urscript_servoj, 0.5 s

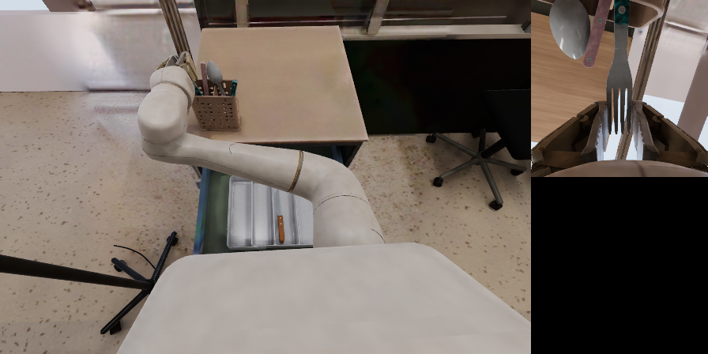R joints 18 27 66 65 -108 76 -115, 744 215 1024, 99 2 -16, -5 97 -23, 22. Camera 171 29 1454, 46 -3 -89, -6 -100 0
servoj([0.3080, 0.4786, 1.1467, 1.1346, -1.8854, 1.3207, -2.0030])
rq_move(223)

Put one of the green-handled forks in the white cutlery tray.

servoj([0.4059, 0.3924, 1.1254, 0.8476, -1.6732, 1.3018, -2.3376])
rq_move(255)
